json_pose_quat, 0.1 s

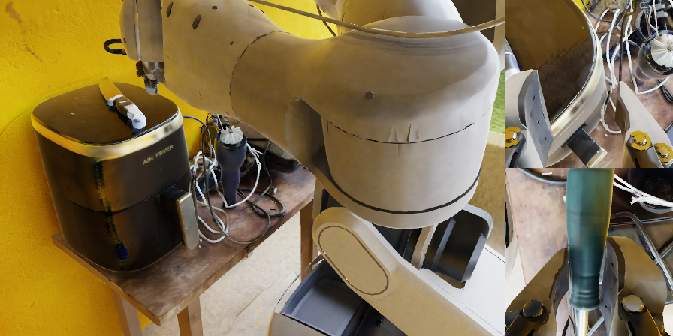R 255 -60 193, 33 52 -78, 94 -15 30, 19. L 329 276 384, 66 -54 -52, -64 -76 -3, 42. Camera -204 737 619, 52 -68 -52, -80 -61 0
{"right": {"position": [0.255, -0.060, 0.193], "rotation": [0.080, -0.686, -0.648, -0.320], "gripper": 0.019}, "left": {"position": [0.329, 0.276, 0.384], "rotation": [0.158, 0.816, -0.305, 0.465], "gripper": 0.042}}

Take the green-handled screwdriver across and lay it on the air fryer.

{"right": {"position": [0.272, -0.041, 0.226], "rotation": [0.075, -0.651, -0.677, -0.335], "gripper": 0.000}, "left": {"position": [0.324, 0.266, 0.384], "rotation": [0.172, 0.807, -0.343, 0.448]}}
